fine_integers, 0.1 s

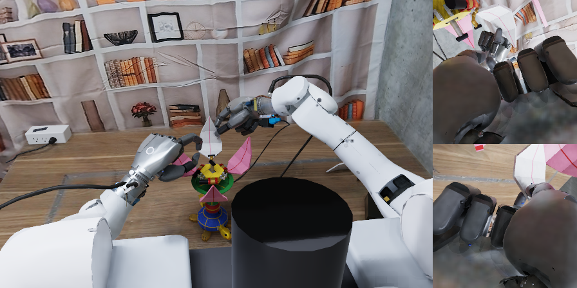R 606 -4 252, -22 70 -68, -93 5 36, 2, tips -26 -165 220, -24 -173 221, -7 -148 128, 12 -151 122, 32 -151 116. L 503 41 272, 51 -75 -43, 57 -7 82, 4, tips -35 160 224, -36 171 225, -12 147 136, 10 150 133, 29 151 125. Camera -204 71 813, 80 -8 -59, -10 -99 0
60622,-426,25173,-16605,20410,10738,164,-2643,-16548,22044,-2428,-17283,22115,-654,-14785,12757,1240,-15090,12175,3167,-15077,11582,50273,4133,27180,17447,10052,990,441,-3492,16040,22434,-3621,17145,22475,-1240,14688,13604,1012,14954,13262,2870,15144,12512

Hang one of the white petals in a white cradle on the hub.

60627,-693,25003,-16222,20695,10575,0,-2650,-16530,22056,-2423,-17266,22108,-655,-14786,12756,1240,-15091,12174,3167,-15077,11581,50271,4152,27165,17456,10054,998,422,-3495,16040,22434,-3624,17152,22479,-1240,14688,13604,1016,14949,13269,2870,15144,12512
